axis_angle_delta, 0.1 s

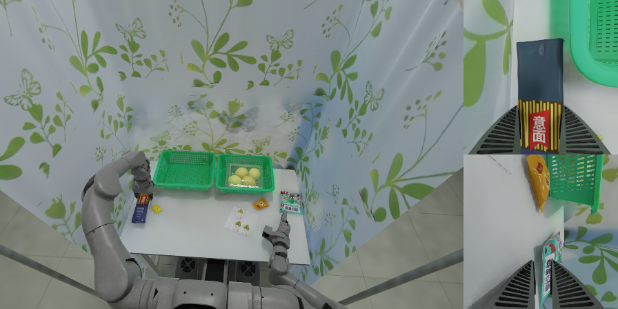R 515 -367 24, 90 -24 -37, 36 -9 93, 26. L 549 440 52, 5 21 -98, 5 -98 -21, 66. Camera -103 -61 1245, 65 1 -76, 6 -100 3

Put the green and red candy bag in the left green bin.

right position: 0.0 0.0 0.0; gripper: 2.6
left position: -0.1 0.0 0.5; rotation: 0.01 -0.11 0.99 3.7; gripper: 3.6
